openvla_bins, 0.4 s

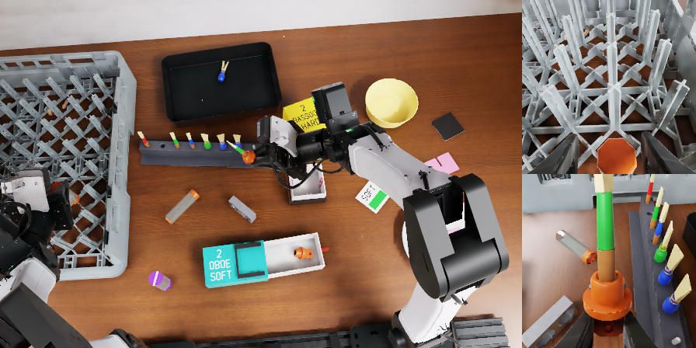R -6 -30 856, -87 18 45, 0 -93 37, 19. L -411 26 863, -6 -64 76, 100 -5 3, 39. Camera 915, -1 -36 -93

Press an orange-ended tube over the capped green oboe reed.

128 128 128 128 128 128 41 129 138 112 132 126 131 106
